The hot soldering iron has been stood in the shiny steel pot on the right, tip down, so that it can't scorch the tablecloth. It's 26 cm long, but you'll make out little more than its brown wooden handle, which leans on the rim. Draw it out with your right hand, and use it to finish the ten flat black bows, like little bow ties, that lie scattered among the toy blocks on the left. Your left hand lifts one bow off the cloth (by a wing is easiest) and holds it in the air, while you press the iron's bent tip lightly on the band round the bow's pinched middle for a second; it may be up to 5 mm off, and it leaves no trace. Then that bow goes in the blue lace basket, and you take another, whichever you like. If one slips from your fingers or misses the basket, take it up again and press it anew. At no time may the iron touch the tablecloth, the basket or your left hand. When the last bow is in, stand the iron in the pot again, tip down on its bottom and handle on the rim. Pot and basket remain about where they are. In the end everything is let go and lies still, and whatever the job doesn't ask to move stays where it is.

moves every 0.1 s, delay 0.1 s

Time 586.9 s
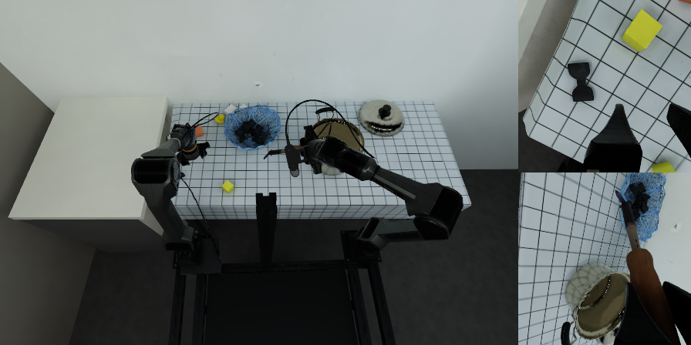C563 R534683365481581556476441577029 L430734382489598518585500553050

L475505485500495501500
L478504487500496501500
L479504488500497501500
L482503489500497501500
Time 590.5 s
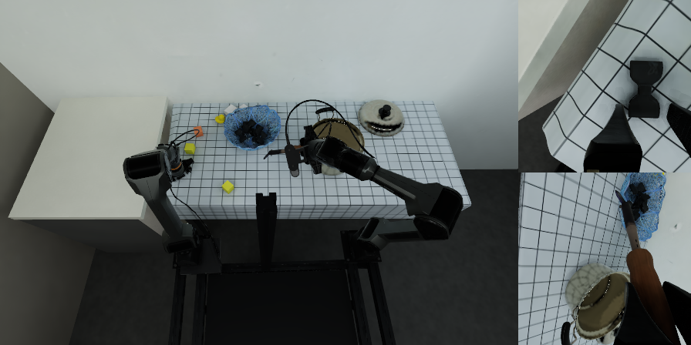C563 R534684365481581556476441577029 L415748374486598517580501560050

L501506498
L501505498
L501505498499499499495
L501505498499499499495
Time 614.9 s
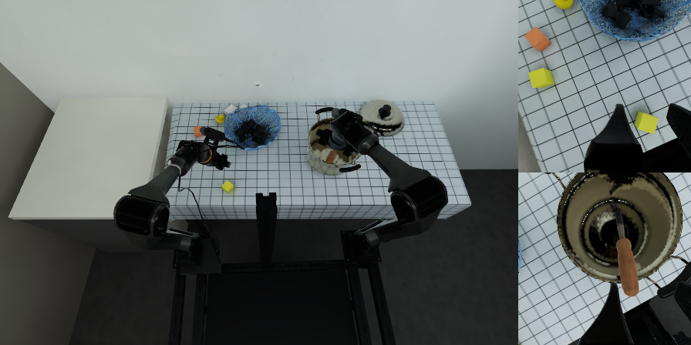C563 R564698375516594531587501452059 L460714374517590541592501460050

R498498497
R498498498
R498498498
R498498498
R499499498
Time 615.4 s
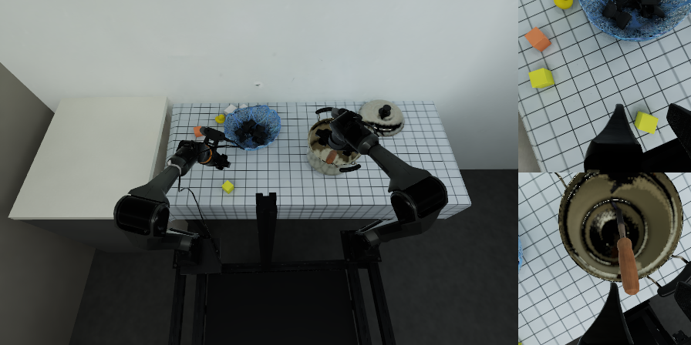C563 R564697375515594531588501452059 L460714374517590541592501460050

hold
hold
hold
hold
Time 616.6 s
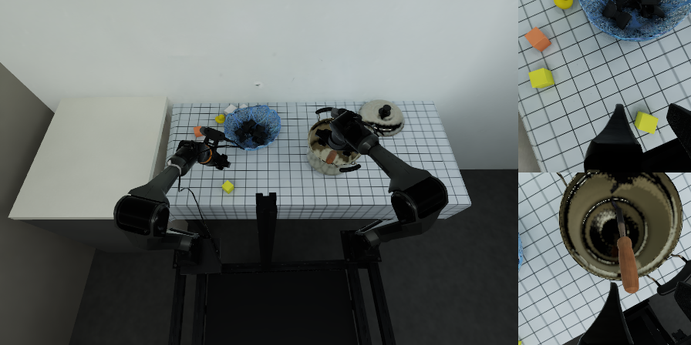C563 R564697374515594531588501453059 L460714374517590541592501460050

hold
hold
hold
hold
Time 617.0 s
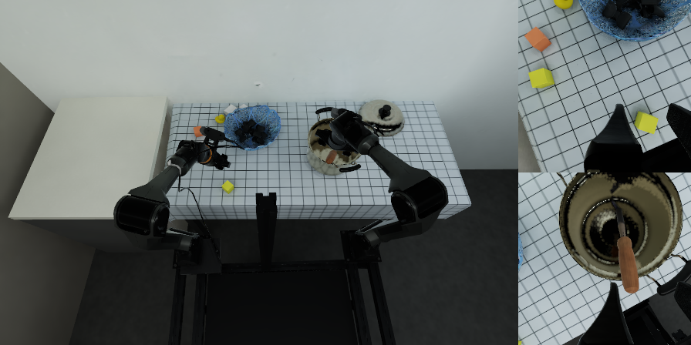C563 R564697374515594531588501453059 L460714374517590541592501460050

done
